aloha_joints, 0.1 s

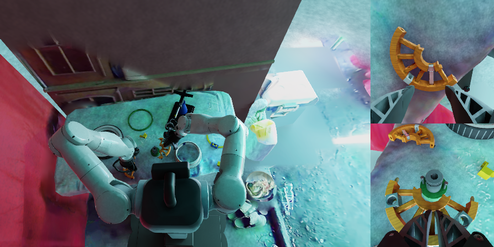R joints 1 -73 -43 -74 65 -1 35, 404 51 71, -14 58 -80, 97 23 0, 7. L joints -33 -54 78 -118 -111 37 10, 270 273 74, -10 11 -99, -73 -69 0, 44. Camera -169 -33 1320, 50 -3 -86, -5 -100 0
[-0.569, -0.942, 1.358, -2.053, -1.937, 0.644, 0.178, 0.54, 0.017, -1.277, -0.747, -1.299, 1.133, -0.012, 0.611, 0.09]

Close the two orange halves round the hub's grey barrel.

[-0.569, -0.942, 1.358, -2.053, -1.937, 0.644, 0.178, 0.54, -0.007, -1.296, -0.747, -1.277, 1.127, -0.018, 0.600, 0.00]
